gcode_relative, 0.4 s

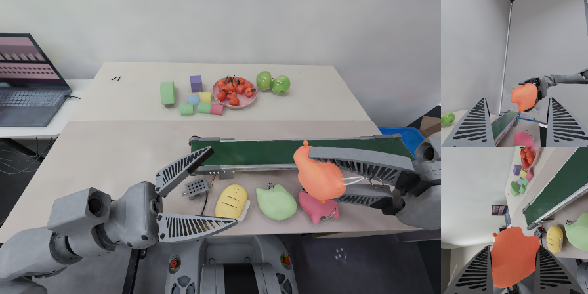R 423 -93 234, 36 88 -32, -18 -27 -94, 91. L 410 70 230, 27 -92 27, -96 -26 8, 118. Camera 309 76 488, 55 -4 -84, -2 -100 3

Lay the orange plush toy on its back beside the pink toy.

T1 G91 G1 X0.5 Y-44.0 Z-12.8 A-10.8 B-4.0 C3.0 S83.4
T2 G91 G1 X-5.8 Y15.9 Z-6.3 A0.2 B0.4 C0.1 S119.7
